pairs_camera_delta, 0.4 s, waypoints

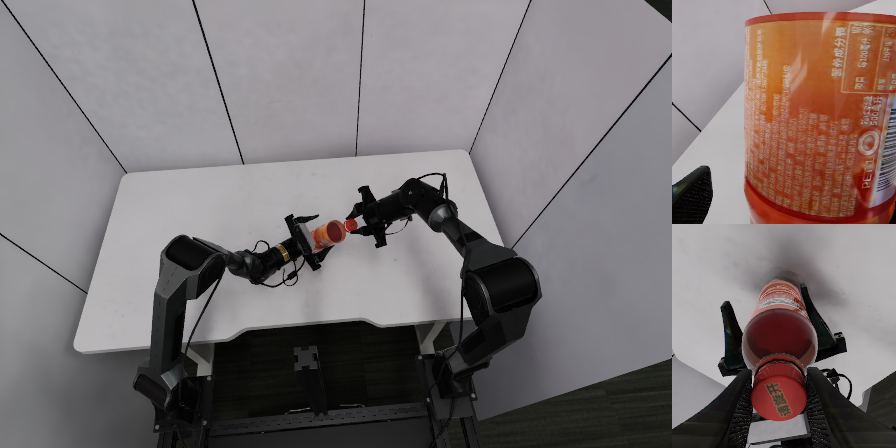R 45 1 925, -57 26 78, 29 95 -11, 29. L -37 22 1051, 72 -40 56, 48 88 0, 84. Camera 983, -1 -55 -84

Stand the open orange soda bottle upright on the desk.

R: rotation rx=-0.3 ry=+0.1 rz=+0.0 grip=-29 | L: position x=-11 y=+18 z=+3 rotation rx=-5.5 ry=-19.7 rz=-6.3 grip=-1
